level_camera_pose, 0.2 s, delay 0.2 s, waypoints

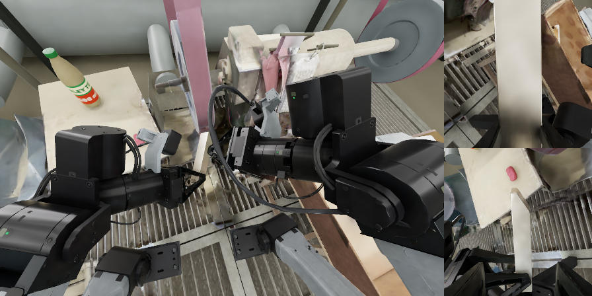R 30 292 134, -65 68 33, 73 68 4, 54. L -25 351 103, 74 56 36, 66 -69 -30, 27. Camera 564, 8 89 45, 100 -9 0
R508573283435568533573568504054 L494588276574556536566431470027

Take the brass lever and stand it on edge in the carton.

R507573283435568533573568504054 L494587276575556536566431469000
